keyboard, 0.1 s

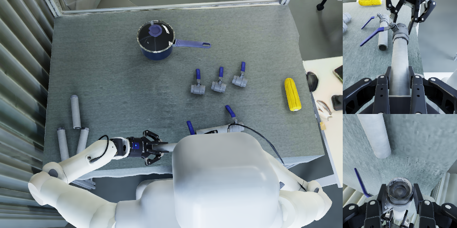R 103 1198 289, -58 75 31, 7 42 -90, 43. L -39 1195 280, 83 54 12, 9 7 -99, 33. Camera 1277, -1 94 33, 100 1 0

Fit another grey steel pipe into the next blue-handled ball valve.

R> a2 f4 s1 e1 x43 L> a2 f5 w1 i5 e1 x33
